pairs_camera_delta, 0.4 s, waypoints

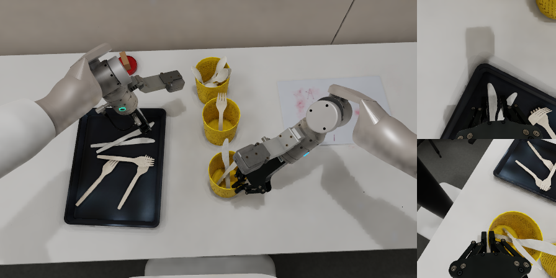R 65 109 765, -61 59 53, -50 -81 32, 5. L -167 -38 904, 12 31 94, 52 79 -32, 24. Camera 852, 0 -38 -93

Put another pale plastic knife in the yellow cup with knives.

R: position x=+0 y=+0 z=+0 rotation rx=+0.0 ry=-0.1 rz=+0.0 grip=-5 | L: position x=+1 y=+6 z=+15 rotation rx=+0.0 ry=+0.1 rz=-0.1
